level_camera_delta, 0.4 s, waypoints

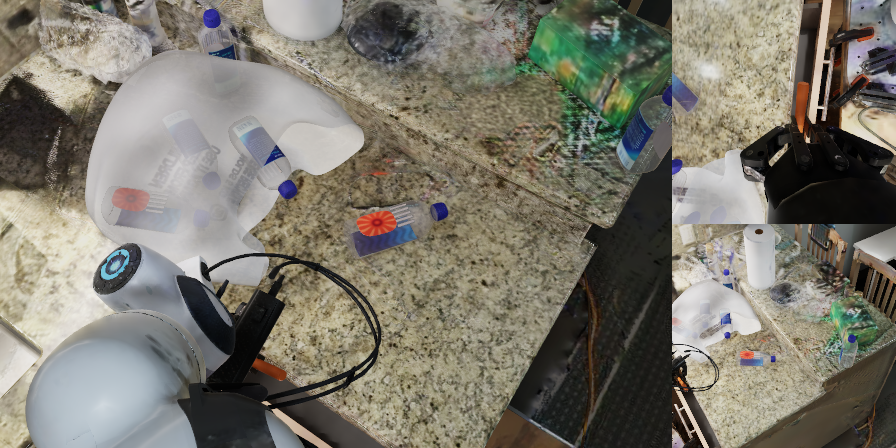R -128 1018 383, 35 94 3, -47 20 -86, 18. Camera 1061, 0 85 53, 100 0 0

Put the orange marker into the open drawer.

R500518499500499498482
